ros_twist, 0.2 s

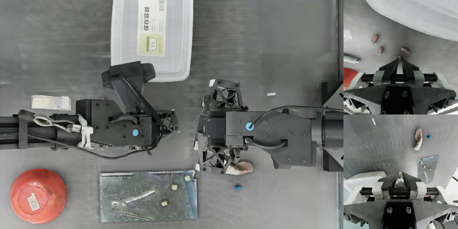R 2 -114 125, -1 1 -100, -98 18 1, 10. L -5 14 13, 0 1 -100, 21 -98 -1, 7. Camera 16 12 859, 1 -8 -100, 0 -100 8

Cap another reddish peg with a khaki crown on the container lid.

right_twist: {linear: {x: 0.000, y: 0.000, z: 0.000}, angular: {x: 0.00, y: 0.00, z: 0.00}}
right_gripper: {position: 0.000}
left_twist: {linear: {x: -0.003, y: 0.009, z: 0.101}, angular: {x: -0.01, y: 0.00, z: -0.03}}
left_gripper: {position: 0.000}
